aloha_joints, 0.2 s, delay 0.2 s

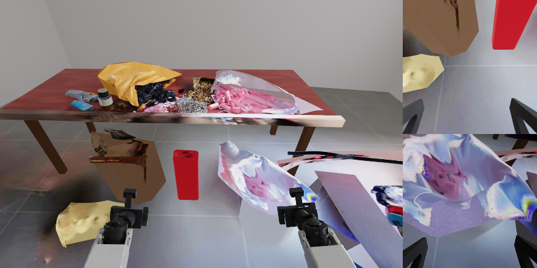R joints 6 -10 0 99 0 -40 0, 601 -301 -92, 80 -10 -59, 0 -98 17, 89. L joints -5 11 4 -97 1 44 3, 597 332 -106, 76 8 -65, 0 -99 -12, 89. Torso joints -485. Base. Camera 153 58 628, 79 0 -61, 0 -100 0
[-0.087, 0.184, 0.066, -1.699, 0.026, 0.759, 0.060, 0.99, 0.098, -0.168, -0.008, 1.729, 0.008, -0.705, -0.005, 0.99, -0.485, 0.000, 0.000, 0.000]

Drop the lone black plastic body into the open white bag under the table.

[-0.052, 0.242, 0.105, -1.704, 0.060, 0.817, 0.125, 0.89, 0.098, -0.168, -0.010, 1.745, 0.008, -0.706, -0.005, 1.00, -0.485, 0.000, 0.000, 0.000]
